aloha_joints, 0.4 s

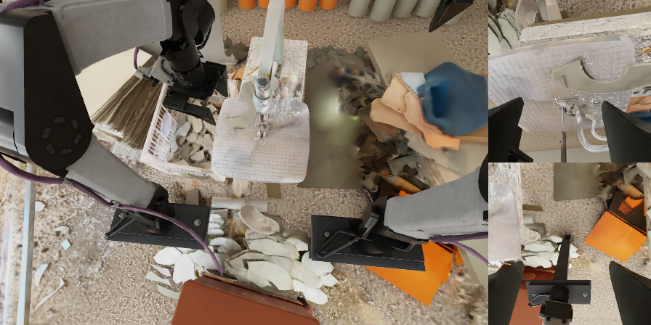R joints -12 86 111 -88 -6 -9, 272 -275 817, 47 1 -89, -2 -100 -2, 87. L joints -14 91 64 -59 0 -90, 267 127 588, 5 -2 -100, 97 -23 5, 80. Camera -75 0 1073, 38 9 -92, 9 -99 -5
[-0.240, 1.593, 1.113, -1.038, 0.001, -1.576, 0.92, -0.211, 1.496, 1.936, -1.540, -0.105, -0.155, 1.00]

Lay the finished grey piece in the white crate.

[-0.286, 1.646, 1.043, -0.957, 0.064, -1.901, 0.91, -0.211, 1.496, 1.936, -1.540, -0.105, -0.155, 1.00]
